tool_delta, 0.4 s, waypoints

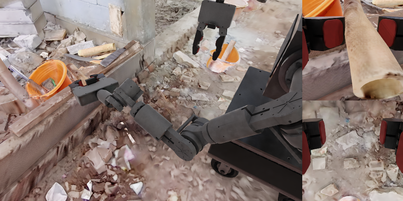R 334 685 1087, -12 97 -21, -88 0 48, 106. L -333 705 844, -49 42 77, 85 4 52, 19. Camera 1058, 1 70 71, 100 -2 0

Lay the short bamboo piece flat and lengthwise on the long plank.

R497499500500500500500 L500500501500501500491
